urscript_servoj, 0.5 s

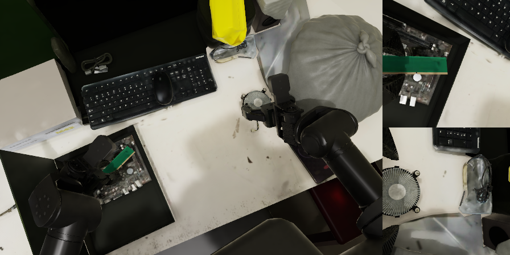R joints 17 -23 -3 -110 -46 49 -27, 377 -344 78, 56 -12 -82, -21 -98 0, 95. L joints -20 38 -43 -105 -18 57 -59, 399 168 105, 10 -29 -95, -95 -32 0, 30. Camera 198 3 1117, 19 -10 -98, -47 -88 0
servoj([0.2975, -0.4041, -0.0499, -1.9146, -0.7958, 0.8528, -0.4755]) # right
rq_move(0) # right
servoj([-0.3470, 0.6604, -0.7581, -1.8274, -0.3095, 0.9917, -1.0279]) # left
rq_move(174) # left

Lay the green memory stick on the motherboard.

servoj([-0.3222, 0.5905, -0.7278, -1.5649, -0.2796, 0.7986, -0.9148]) # left
rq_move(208) # left
